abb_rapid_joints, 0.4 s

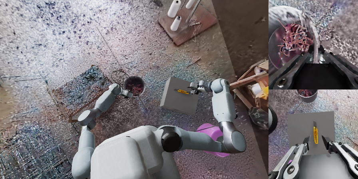R joints -132 28 89 85 13 -2 -74, 207 -608 311, 21 27 -94, 79 -61 0, 42. L joints 20 -86 52 -48 12 -5 55, 363 -142 52, -22 -42 -88, -78 62 -10, 9. Camera 158 -92 1418, 19 -7 -98, -35 -94 0
T_ROB_R: MoveAbsJ [-132.1,28.0,88.6,85.0,13.3,-1.8,-73.8], vmax, fine, tool0;
T_ROB_R: g_MoveTo 41.6;
T_ROB_L: MoveAbsJ [19.9,-85.5,52.0,-48.0,11.7,-4.7,55.0], vmax, fine, tool0;
T_ROB_L: g_MoveTo 9.3;

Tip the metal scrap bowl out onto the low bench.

T_ROB_R: g_MoveTo 42.0;
T_ROB_L: MoveAbsJ [19.5,-84.5,51.7,-51.0,11.5,-2.6,56.4], vmax, fine, tool0;
T_ROB_L: g_MoveTo 0.0;
